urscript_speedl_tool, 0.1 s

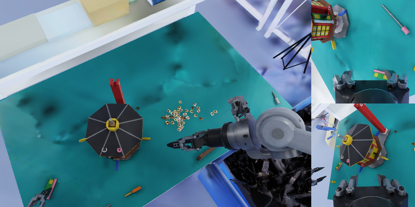R 58 647 191, -70 71 11, 67 60 44, 47. L -343 769 39, 2 78 63, -21 62 -76, 78. Camera 906, 0 89 45, 100 0 0

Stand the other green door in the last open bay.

speedl(in_tool([0.000, 0.000, 0.000, 0.00, 0.00, 0.00]), a=5) # right
rq_move(122) # right
speedl(in_tool([-0.106, 0.035, 0.037, -0.63, -0.13, 0.07]), a=5) # left
rq_move(32) # left
